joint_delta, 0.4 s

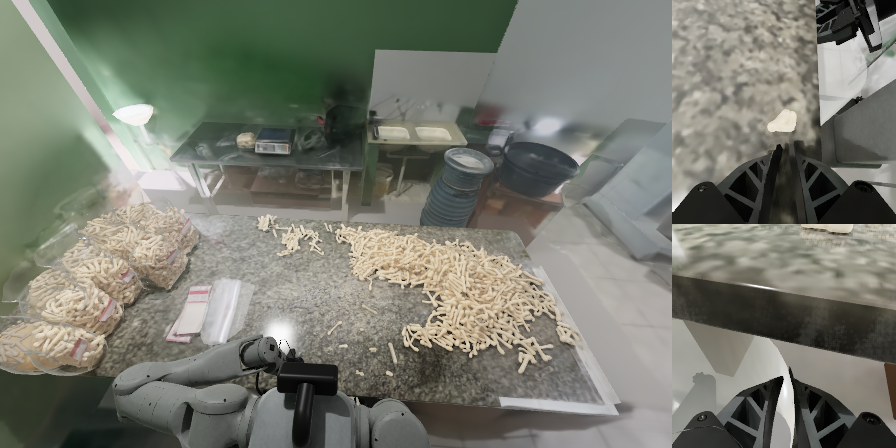R joints 21 49 -112 -122 9 -11 -28, 133 -146 -77, 79 21 -58, 25 -97 0, 11. L joints 63 -19 -24 -138 -31 45 -32, 166 54 15, -10 -53 -84, -99 -5 14, 11. Camera -51 -59 1112, 68 3 -73, 6 -100 1

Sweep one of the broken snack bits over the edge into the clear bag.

R500500500500500500500489 L491495521509501491508499
